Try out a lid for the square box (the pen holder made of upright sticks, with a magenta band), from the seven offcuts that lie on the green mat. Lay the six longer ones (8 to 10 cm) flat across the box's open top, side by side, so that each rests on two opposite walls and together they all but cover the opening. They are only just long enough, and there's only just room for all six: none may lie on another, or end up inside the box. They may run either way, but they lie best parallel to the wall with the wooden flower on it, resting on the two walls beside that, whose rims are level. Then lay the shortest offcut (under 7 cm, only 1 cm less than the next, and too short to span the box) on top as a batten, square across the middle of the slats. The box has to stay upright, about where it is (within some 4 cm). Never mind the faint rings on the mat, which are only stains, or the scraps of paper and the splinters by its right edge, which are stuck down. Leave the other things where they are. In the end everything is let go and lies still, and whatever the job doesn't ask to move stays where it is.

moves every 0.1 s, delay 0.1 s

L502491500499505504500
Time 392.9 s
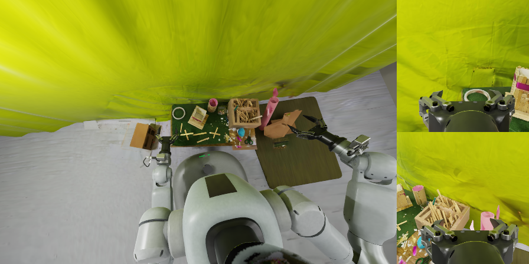C580 R622658294460557572586497551097e639628153 L451698295495530595600502504097e457671132

L505482500497510507500
L505473501497515512500e445490506
L507471502496519514500e434486511
L508474501495523518500
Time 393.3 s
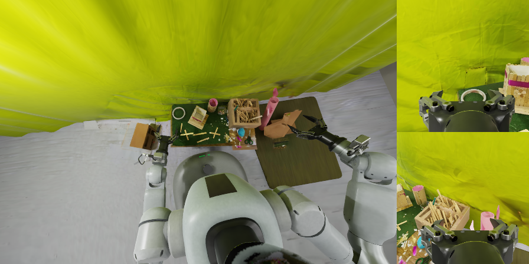C580 R622658294460557572586497551097e639628153 L454691295510537592597516483097e441667135

L508475502495526520500
L508480502494529522500
L507483502493530523500
L506488501492532525500e418440561
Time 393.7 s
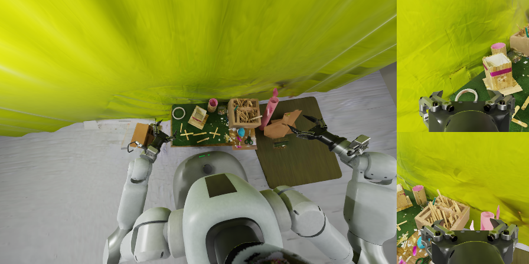C580 R622658294460557572586497551097e639628153 L459684295533552579573538444097e410653151

L506491502492533526500e425424570
L506496501492534526500
L505500500491534526500
L502504500490533526500
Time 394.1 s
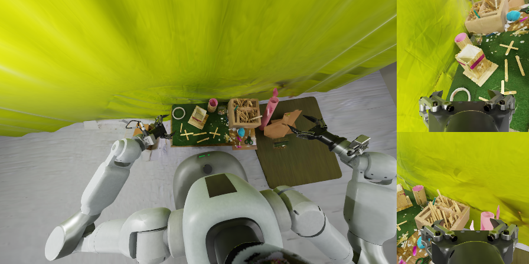C580 R622658294460557572586497551097e639628153 L463681295542573553524548415097e388634179

L507504501490536527500e509531587
L508503504491537528500e514521594
L506504505491535527500e510486589
L506507504492530522500
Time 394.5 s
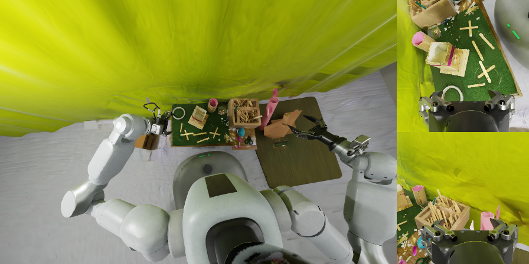C580 R622658294460557572586497551097e639628153 L467684294531592523464533413097e389633208

L501511501493526521500
L500512499493523519500e509440551
L499512500494521517500
L497512501495516513500
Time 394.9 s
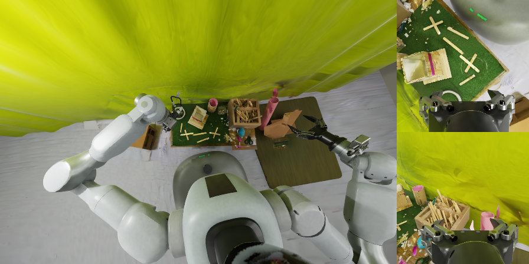C580 R622658294460557572586497551097e639628153 L468688294510599507430512429097e392615230

L498512499496513510500e515473526
L498507500498507506500
L499502500499502502500
hold
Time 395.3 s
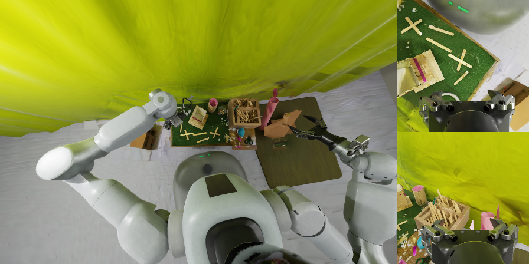C580 R622658294460557572586497551097e639628153 L467691294502600503422503438097e396607238

hold
hold
hold
L511501499500504500460
L523502499500507501460
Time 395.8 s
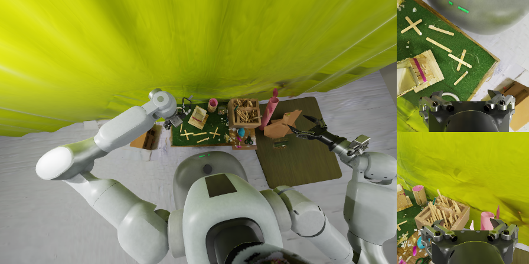C580 R622658294460557572586497551097e639628153 L468691294502600502421503439087e398606240

L536507498501513501460e520489526
L542513497501516500460e525487529
L547517496500520500462
L550519497500522501474
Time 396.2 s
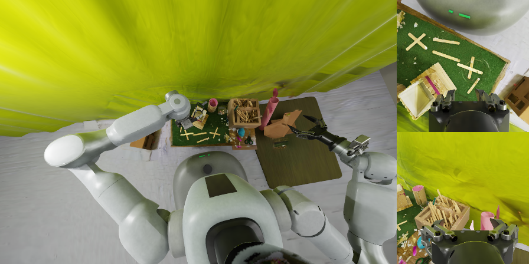C580 R622658294460557572586497551097e639628153 L485695293502600503409503458029e407604251

L553520498501523501489e542495536
L555521497501525500500e545491534
L552522498501526501500
L551524498501525501500
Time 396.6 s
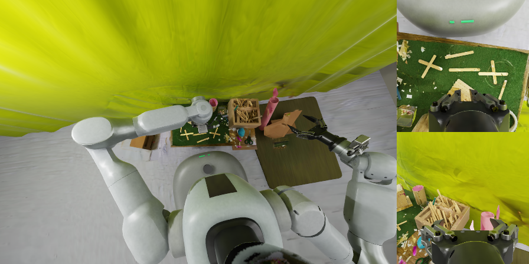C580 R622658294460557572586497551097e639628153 L507703292502600503400503493018e424603264

L549525498501524500500
L547526498501523499500e544506519
L540526498500520500500e539508514
L532526499500518501500
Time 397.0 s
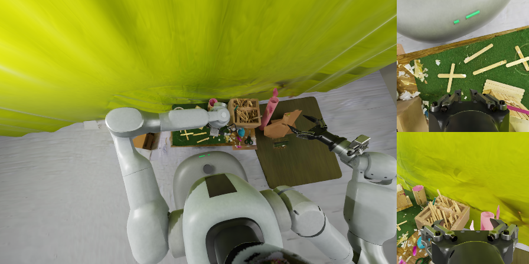C580 R622658294460557572586497551097e639628153 L526713291504600504404503526018e440607272

L523525500500511500500
L515525499500505499500
L506515500
L502506499e501509500
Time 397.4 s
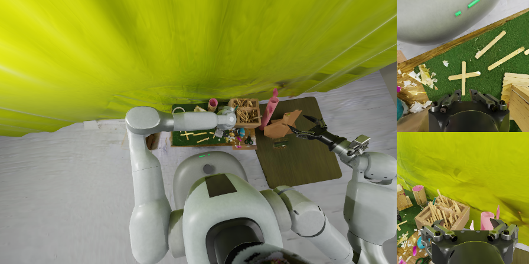C580 R622658294460557572586497551097e639628153 L533722291504600503407503536018e448612274

Le500506499
hold
hold
hold
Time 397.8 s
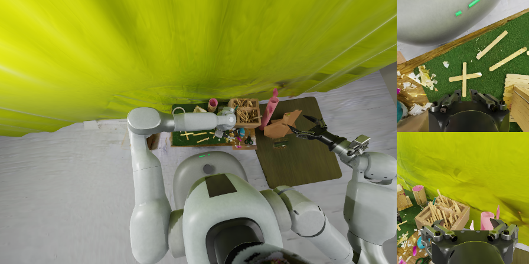C580 R622658294460557572586497551097e639628153 L533722291505600503407503537018e448614274

L500504497500501500500
L498510492500503500500
L498512491
L498511492e496514497
L499507496e497513497
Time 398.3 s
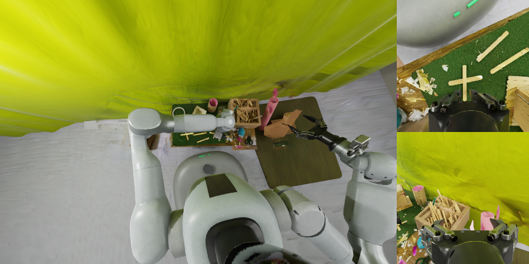C580 R622658294460557572586497551097e639628153 L532726289504600504408503539018e447616274

L501505497
L501502499
L500502499
L500503499500500500488
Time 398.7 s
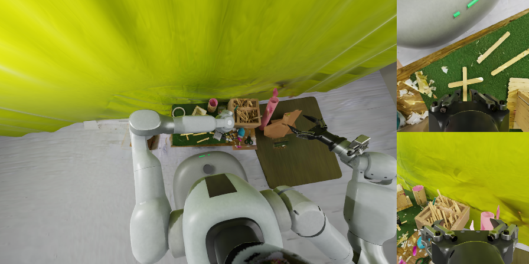C580 R622658294460557572586497551097e639628153 L532726288505600503408503539018e447619273

L500504499500500500488
L499503499500500500493
L499502499e498506499
L499502499e499506499
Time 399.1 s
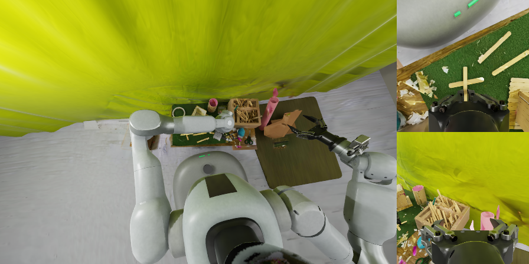C580 R622658294460557572586497551097e639628153 L533727288505600504408503539007e447619273

L499502499
L499502499
L499502499
L499502499
L499502499
L499502499
L499502499
L499502499
L499502499
L499502499
L499502499
L499502499
L500491498
L502479497
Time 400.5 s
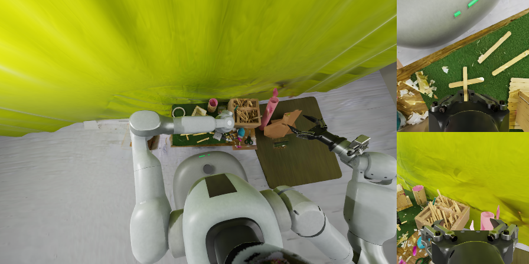C580 R622658294460557572586497551097e639628153 L532726288504600503408503539007e446618273

L503463497
L501454497
L493452499501490500500
L486453501501480500500
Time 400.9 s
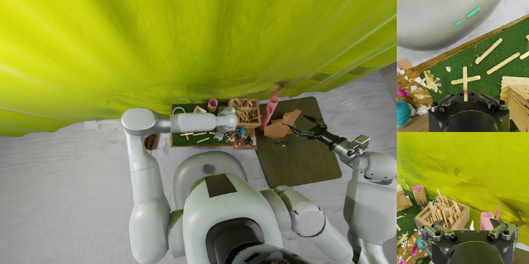C580 R622658294460557572586497551097e639628153 L531710287504600504406503533007e443610273

L478461503501472499500e480463493
L474468505502466499500e478462491
L466477507502463501500
L463482505501463501500
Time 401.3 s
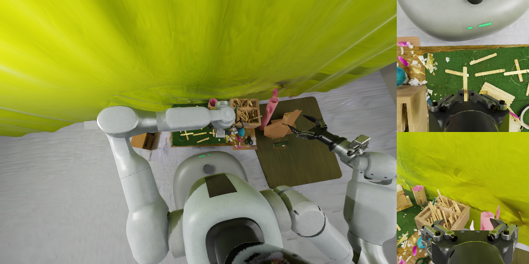C580 R622658294460557572586497551097e639628153 L520697290502600507401503485007e434598269

L463486507501463500500e475480486
L463488508501463500500e478476485
L458493510501466502500
L458496509501469501500
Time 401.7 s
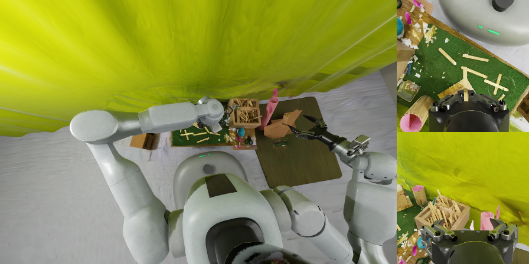C580 R622658294460557572586497551097e639628153 L504692294497600508423503437007e425592263

L460498508500473501500
L462499508500477501500e482483484
L467500508500483501500e488479486
L470500509501488501500
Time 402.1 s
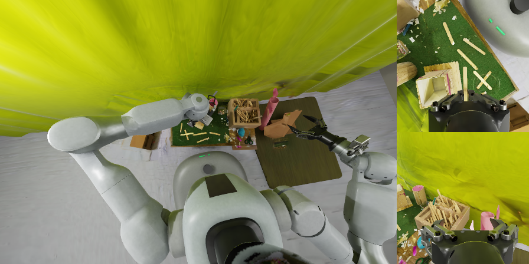C580 R622658294460557572586497551097e639628153 L489691297494600507447503415007e417589258

L484501504500494500500
L495500501e499495497
Le502494500
hold
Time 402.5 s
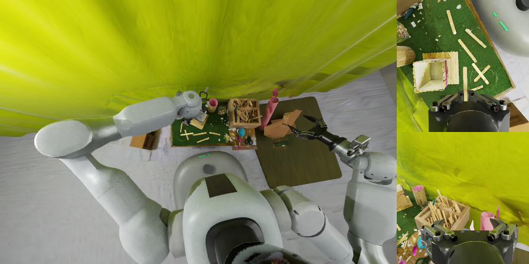C580 R622658294460557572586497551097e639628153 L485691298493600507452503412007e415586256

hold
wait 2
L507501510
L514501520
L521501532e532493520
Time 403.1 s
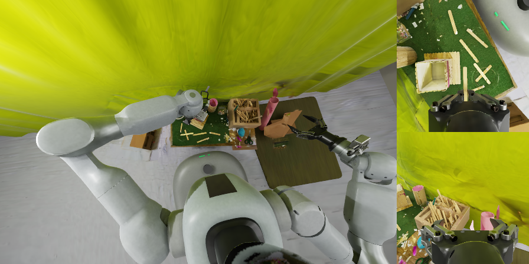C580 R622658294460557572586497551097e639628153 L488692302493600507451502413007e419585258

L525501538e538491521
L523503542
L522505540
L517510529
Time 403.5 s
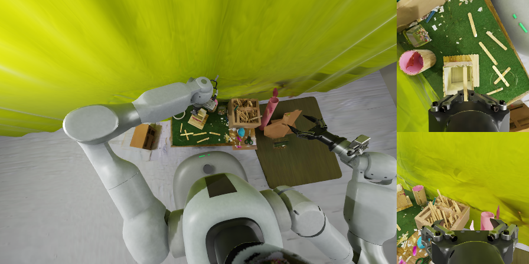C580 R622658294460557572586497551097e639628153 L498693316493600506451502413007e432585266

L512511521
L505510510e512502505
L501507504e507497502
L498503501
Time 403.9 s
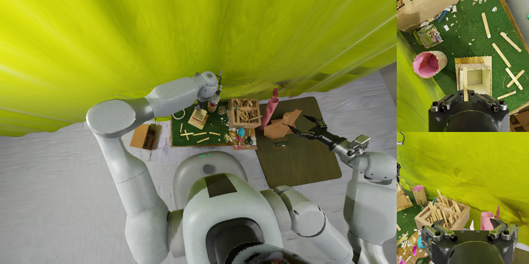C580 R622658294460557572586497551097e639628153 L501697321494600506452503412007e438587269

hold
hold
hold
L500500500500500500506
L500500500500500500506
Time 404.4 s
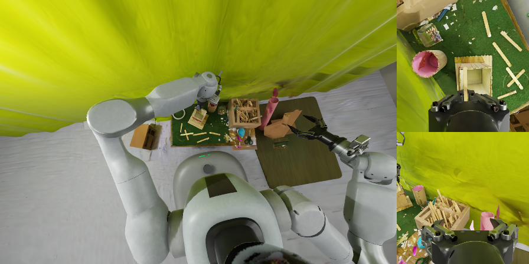C580 R622658294460557572586497551097e639628153 L501698321493600507452503412008e439587269

L500500500500500500505
hold
hold
hold
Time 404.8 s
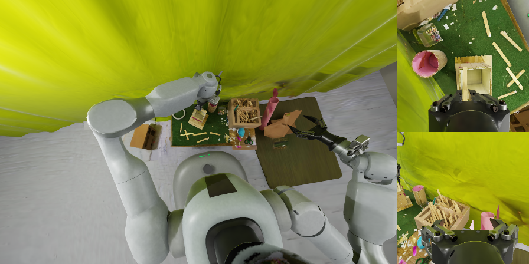C580 R622658294460557572586497551097e639628153 L501698321493600507452503412013e438586269

hold
L500495500
L500489500
L501487494500509500506
L503487489500517499506
L504491482499524499500
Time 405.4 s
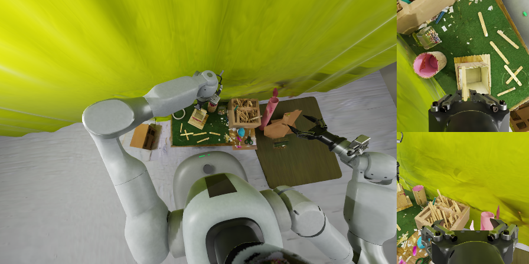C580 R622658294460557572586497551097e639628153 L501693319495600507442503419017e437583268

L504493479499527499500
L505496476499530500500
L505497475499532500500
L505500472499533499500
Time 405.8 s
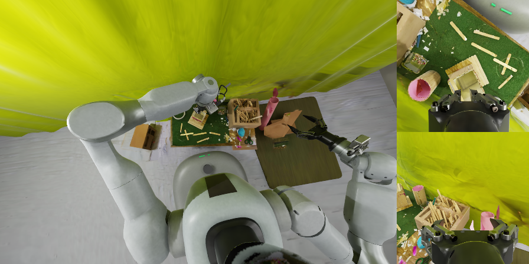C580 R622658294460557572586497551097e639628153 L504691311499600508413503451018e434580265

L505501471499534499500
L505503468498535500500
L506504468498536500500
L505506468499536500500e488510498
